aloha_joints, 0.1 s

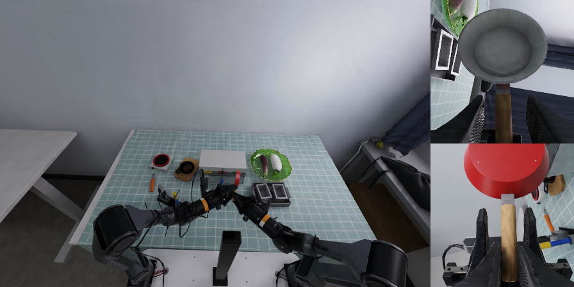R joints 50 71 -14 8 -48 94, 227 -51 212, 70 70 -10, -18 3 -98, 13. L joints -47 89 -32 15 -47 -107, 259 -44 208, 53 -84 -12, 16 -3 99, 36. Camera -110 38 865, 70 0 -71, 2 -100 2
[-0.819, 1.557, -0.558, 0.261, -0.827, -1.861, 0.36, 0.869, 1.242, -0.238, 0.141, -0.846, 1.633, 0.13]

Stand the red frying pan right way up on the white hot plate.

[-0.818, 1.561, -0.563, 0.261, -0.825, -1.861, 0.37, 0.869, 1.242, -0.238, 0.141, -0.846, 1.633, 0.00]
